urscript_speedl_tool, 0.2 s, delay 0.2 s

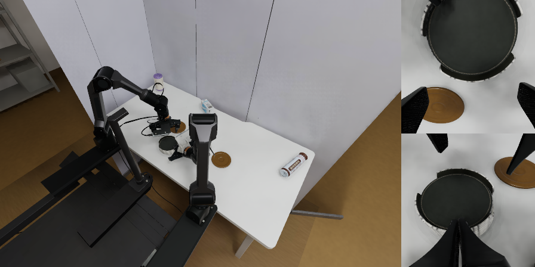R -135 841 657, -60 51 61, 71 0 70, 0. L -188 813 746, -3 99 12, -98 0 -22, 99. Camera 890, 0 74 67, 100 0 0

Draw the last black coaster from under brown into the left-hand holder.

speedl(in_tool([0.027, -0.001, -0.021, -0.03, 0.05, -0.06]), a=5) # right
rq_move(255) # right
speedl(in_tool([-0.017, 0.012, -0.012, 0.02, 0.03, -0.08]), a=5) # left
rq_move(0) # left
